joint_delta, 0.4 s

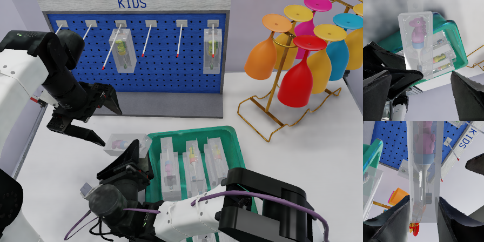R joints 76 127 79 37 68 -105, 276 135 178, 99 14 -7, 0 45 90, 29. L joints -7 97 102 -86 9 -78, 305 203 233, 12 -17 -98, 92 -34 18, 83. Camera -122 -4 751, 65 5 -76, 2 -100 -4

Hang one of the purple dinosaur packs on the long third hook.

R502509517545494474487 L504505497488515494499
